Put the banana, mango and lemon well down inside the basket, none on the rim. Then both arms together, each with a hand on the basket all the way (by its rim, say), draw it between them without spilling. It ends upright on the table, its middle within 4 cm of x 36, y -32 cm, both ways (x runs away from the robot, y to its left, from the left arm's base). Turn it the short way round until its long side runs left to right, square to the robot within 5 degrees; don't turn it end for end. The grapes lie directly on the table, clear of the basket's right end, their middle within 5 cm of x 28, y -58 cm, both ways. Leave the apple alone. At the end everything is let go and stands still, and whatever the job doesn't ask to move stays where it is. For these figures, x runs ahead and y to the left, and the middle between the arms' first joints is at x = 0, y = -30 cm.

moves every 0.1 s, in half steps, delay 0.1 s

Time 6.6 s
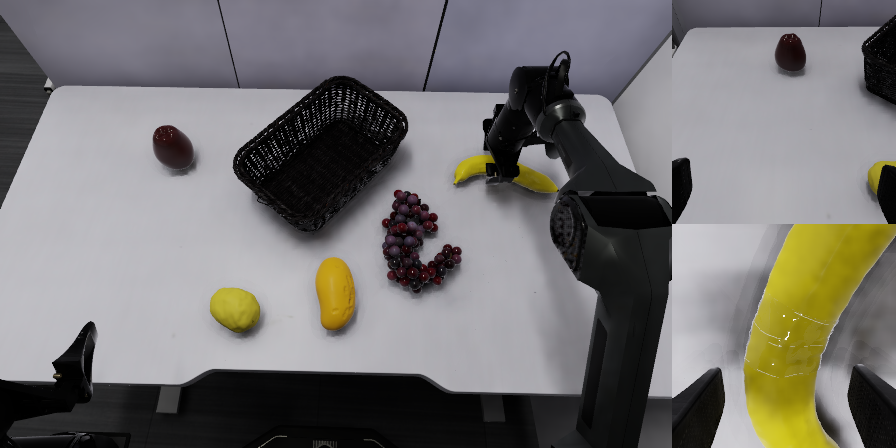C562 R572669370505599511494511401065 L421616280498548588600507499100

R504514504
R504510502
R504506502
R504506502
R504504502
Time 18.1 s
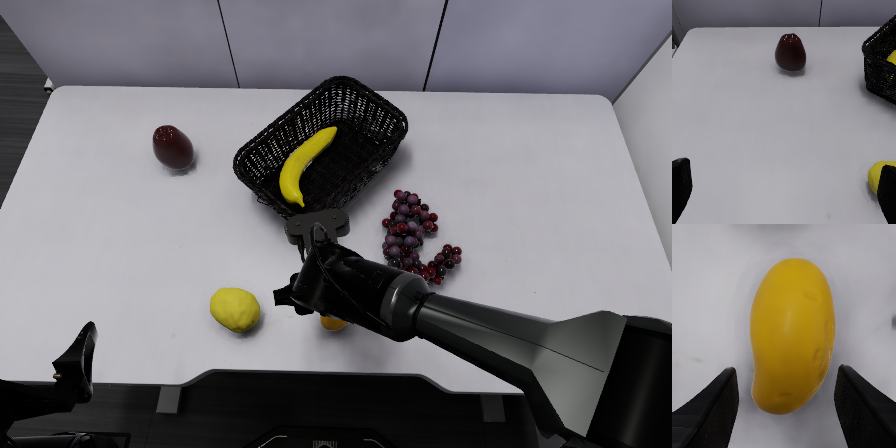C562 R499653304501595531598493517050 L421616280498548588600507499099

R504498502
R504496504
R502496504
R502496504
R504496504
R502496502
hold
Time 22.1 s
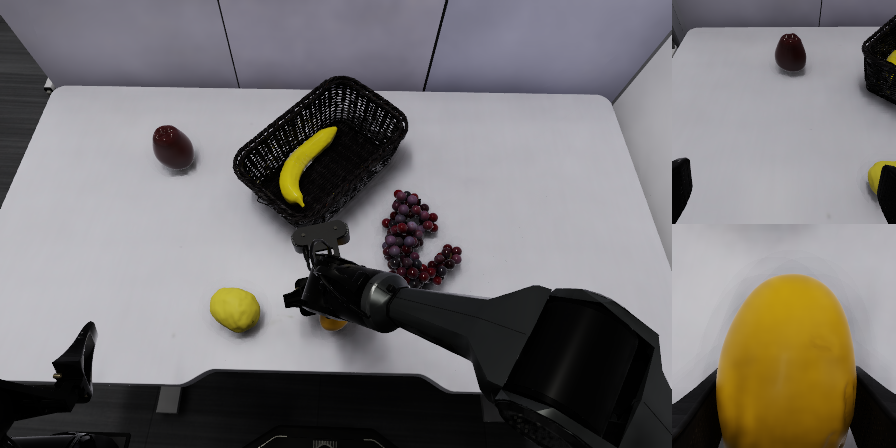C562 R500669309502594533598491519058 L421616280498548588600507499099

R500498500500500500460
hold
R498468502
R498438504502500498490
R495402510
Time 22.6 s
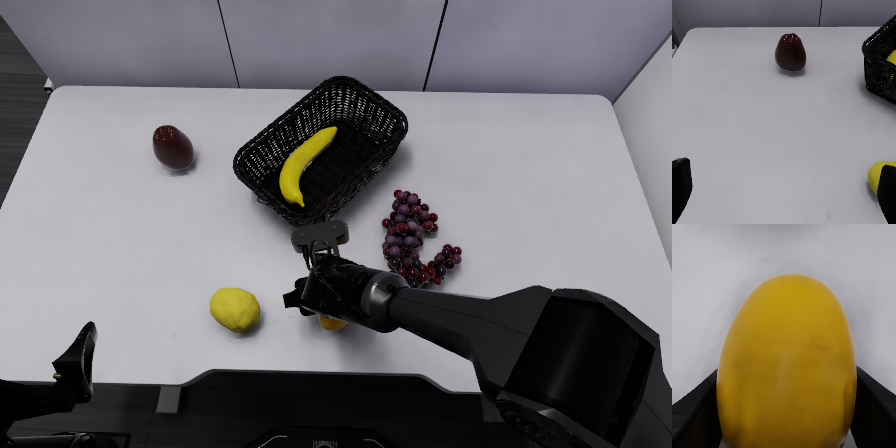C562 R500668309502594533598490520058 L421616280498548588600507499099

R493378510502500500490
R491376523504498502490
R490380533504496502490
R489402547506496502490
R489420553506494502490
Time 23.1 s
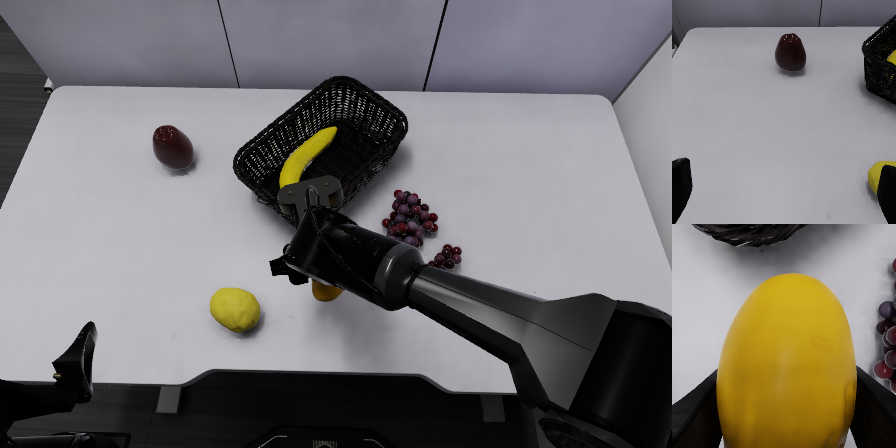C562 R497646315502593537597490521058 L421616280498548588600507499099

R490440561508494502490
R490456567508494500490
R492466571508494498490
R494470576510494497490
R497472580512494497490
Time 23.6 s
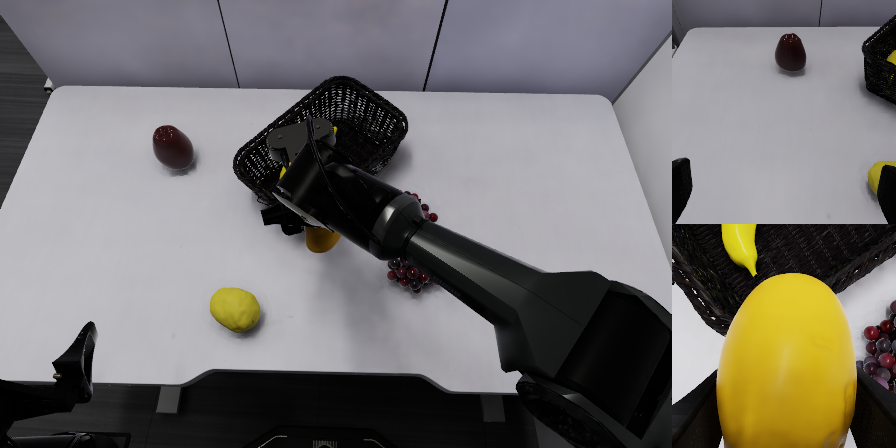C562 R495635329500591542596489524058 L421616280498548588600507499099

R501476582514494495490
R505480582514492495490
R509482584514492493490
R511488584512494493490
R513490585514494493490
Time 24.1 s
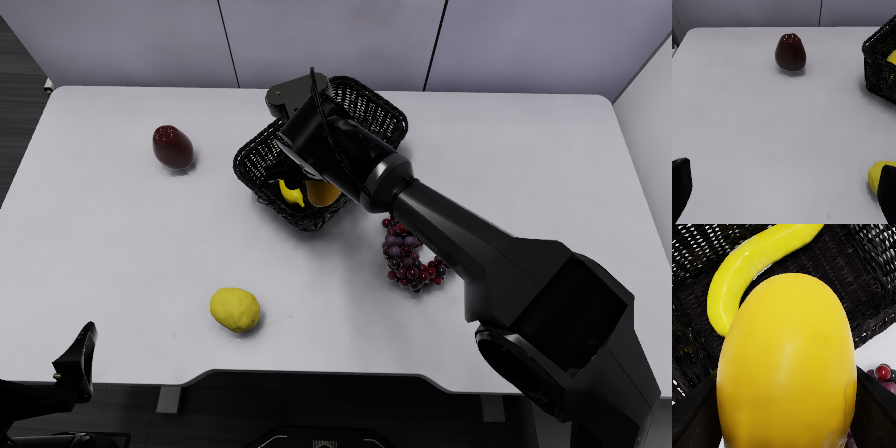C562 R495632346500587550595485527058 L421616280498548588600507499099

R517496583512494491490
R519500581512494491490
R523508579512494491490
R525514577510496491490
R524522575509496489490
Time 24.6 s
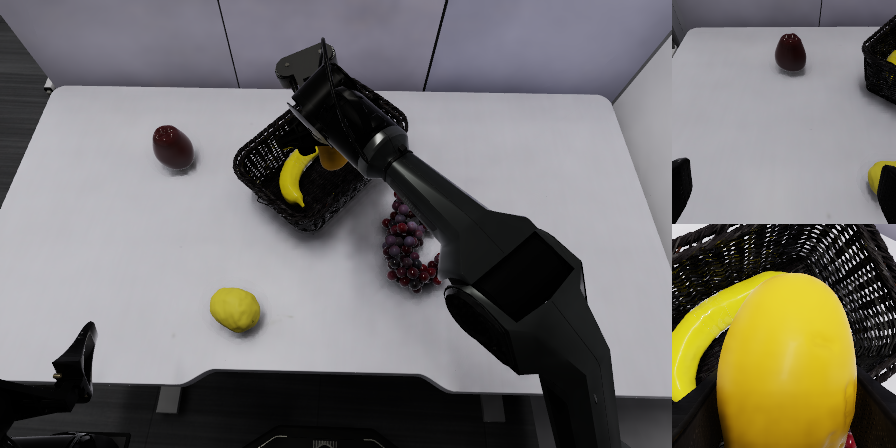C562 R499634363503583556593478529058 L421616280498548588600507499099

R524526573509494489490
R524536567507494490490
R524542561506496492490
R521550553502496492490
R519554545500496492490
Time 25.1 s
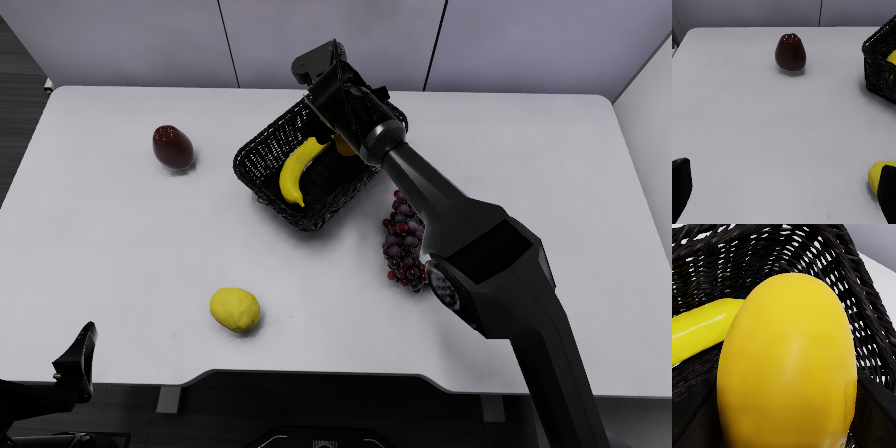C562 R505644377508581557590470531058 L421616280498548588600507499099

R514554533500496494490
R509550521498498494490
R505540516
R501520512500498498490
R501512510
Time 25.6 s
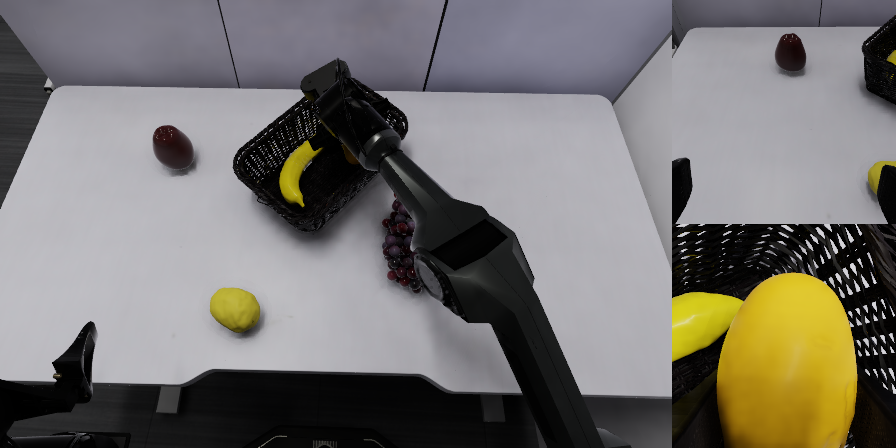C562 R508657381511583555588466533058 L421616280498548588600507499099

R500510508500498500490
R500512504
R498512504500498500490
R498512504
R498512504500498500490
